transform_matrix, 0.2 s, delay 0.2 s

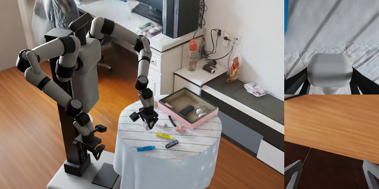R 247 -453 179, -1 0 -100, 98 -22 -1, 89. L 389 -52 81, 0 -1 -100, -78 63 -1, 54. Camera 846 -1387 1249, -29 77 -56, 94 35 0
right matrix: 0.219 0.976 -0.013 0.247 0.976 -0.219 -0.001 -0.453 -0.004 -0.013 -1.000 0.179; gripper: 0.089
left matrix: -0.625 -0.780 0.004 0.389 -0.780 0.625 -0.011 -0.052 0.006 -0.010 -1.000 0.081; gripper: 0.054

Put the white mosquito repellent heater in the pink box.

right matrix: 0.219 0.976 -0.015 0.247 0.976 -0.219 -0.002 -0.453 -0.005 -0.015 -1.000 0.179
left matrix: -0.611 -0.791 -0.001 0.390 -0.791 0.611 -0.008 -0.049 0.007 -0.004 -1.000 0.095; gripper: 0.044
